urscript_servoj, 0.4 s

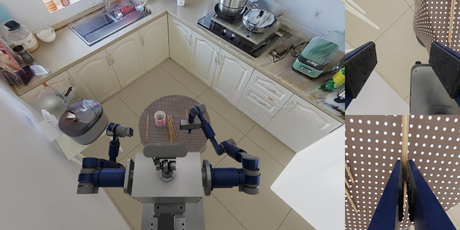R joints -57 95 65 -76 9 105 23, 441 -137 61, 4 2 -100, 8 -100 -2, 3. L joints -99 -97 119 -134 12 131 -21, 373 332 151, 26 0 -97, 1 -100 0, 60. Camera -181 -37 1381, 50 2 -86, 0 -100 -2
servoj([-0.9985, 1.6642, 1.1326, -1.3301, 0.1619, 1.8410, 0.3956]) # right
rq_move(246) # right
servoj([-1.7244, -1.6860, 2.0747, -2.3371, 0.2069, 2.2878, -0.3683]) # left
rq_move(78) # left

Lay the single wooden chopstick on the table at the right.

servoj([-1.1026, 1.4988, 1.2121, -1.4008, 0.2326, 1.8194, 0.3511]) # right
rq_move(255) # right
servoj([-1.7167, -1.6876, 2.0793, -2.3383, 0.2077, 2.2803, -0.3683]) # left
rq_move(77) # left
